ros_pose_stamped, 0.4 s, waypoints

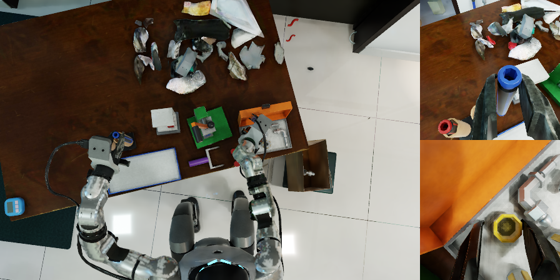R 403 -167 15, 48 -36 -80, -61 -79 -1, 36. L 379 248 305, 88 -23 -41, -25 -97 0, 18. Camera 261 5 1189, 10 -1 -99, -5 -100 0
right_pose: {position: {x: 0.4034, y: -0.1670, z: 0.0154}, orientation: {x: 0.897, y: -0.305, z: 0.304, w: 0.099}}
right_gripper: {position: 0.0357}
left_pose: {position: {x: 0.3789, y: 0.2483, z: 0.3051}, orientation: {x: 0.834, y: -0.107, z: 0.537, w: 0.070}}
left_gripper: {position: 0.0176}

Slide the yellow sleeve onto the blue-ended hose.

right_pose: {position: {x: 0.4019, y: -0.1681, z: 0.0134}, orientation: {x: 0.899, y: -0.300, z: 0.303, w: 0.103}}
right_gripper: {position: 0.0000}
left_pose: {position: {x: 0.3788, y: 0.2485, z: 0.3052}, orientation: {x: 0.833, y: -0.108, z: 0.537, w: 0.069}}
left_gripper: {position: 0.0000}
